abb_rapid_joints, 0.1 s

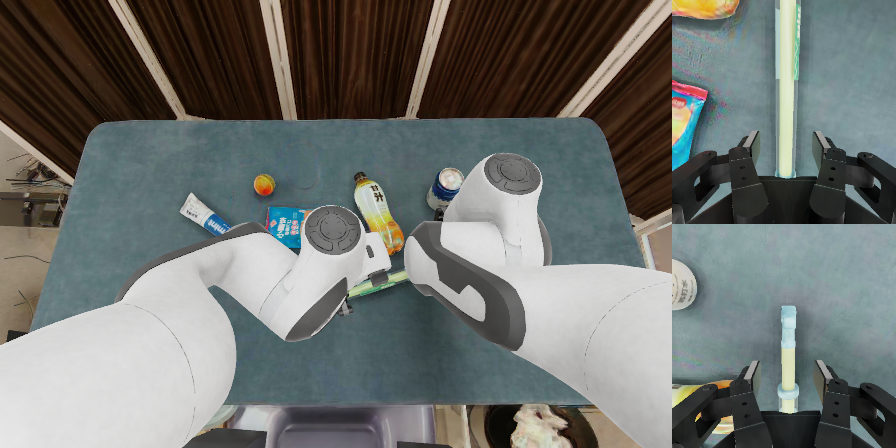R joints 4 5 0 -142 0 148 28, 475 -215 115, 1 0 -100, -93 -36 0, 47. L joints -6 4 -26 -146 3 150 -11, 386 7 105, 0 0 -100, -93 -37 0, 48. Camera 220 -12 859, 38 3 -93, 7 -100 -1
T_ROB_R: MoveAbsJ [4.4,5.3,-0.3,-142.3,-0.4,147.8,28.3], vmax, fine, tool0;
T_ROB_R: g_MoveTo 47.5;
T_ROB_L: MoveAbsJ [-5.6,4.4,-26.1,-145.9,3.4,149.6,-11.2], vmax, fine, tool0;
T_ROB_L: g_MoveTo 47.6;

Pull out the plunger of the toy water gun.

T_ROB_R: MoveAbsJ [4.4,6.5,-0.2,-142.7,-0.4,149.3,28.4], vmax, fine, tool0;
T_ROB_R: g_MoveTo 48.0;
T_ROB_L: MoveAbsJ [-5.6,5.8,-25.7,-146.2,4.8,151.1,-12.0], vmax, fine, tool0;
T_ROB_L: g_MoveTo 48.0;
